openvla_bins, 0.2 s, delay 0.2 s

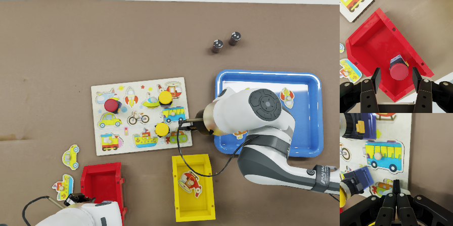R 50 45 850, -43 17 89, 90 -4 44, 1. L -181 249 720, 2 13 99, 83 55 -9, 54. Camera 867, 1 -14 -99

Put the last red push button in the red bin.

128 128 128 128 128 128 1 129 105 131 128 128 127 156
